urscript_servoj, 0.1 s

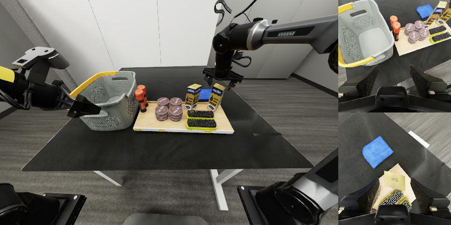R joints 23 102 -91 -31 71 70, 421 -293 200, 34 -35 -87, -68 -73 2, 84. L joints -24 51 -46 4 52 -6, 222 222 251, 55 -24 -80, -41 -91 0, 83. Camera -22 -24 439, 73 -2 -68, -4 -100 -1
servoj([0.3953, 1.7780, -1.5937, -0.5326, 1.2318, 1.2170]) # right
rq_move(53) # right
servoj([-0.4237, 0.8843, -0.8007, 0.0758, 0.9030, -0.0977]) # left
rq_move(56) # left

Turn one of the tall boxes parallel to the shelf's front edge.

servoj([0.3841, 1.7927, -1.5074, -0.5516, 1.1390, 1.2652]) # right
rq_move(148) # right
rq_move(54) # left
